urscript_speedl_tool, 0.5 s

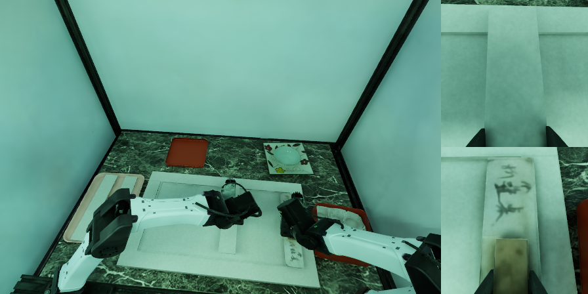R 267 765 365, 12 80 58, 99 -4 -15, 29. L 45 737 398, 14 81 57, 99 -9 -12, 53. Camera 817, 1 72 70, 100 -1 0

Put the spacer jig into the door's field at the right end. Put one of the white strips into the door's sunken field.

speedl(in_tool([-0.003, 0.000, 0.006, 0.00, 0.00, -0.01]), a=5) # right
rq_move(208) # right
speedl(in_tool([-0.026, 0.002, 0.034, 0.00, 0.00, 0.00]), a=5) # left
rq_move(126) # left
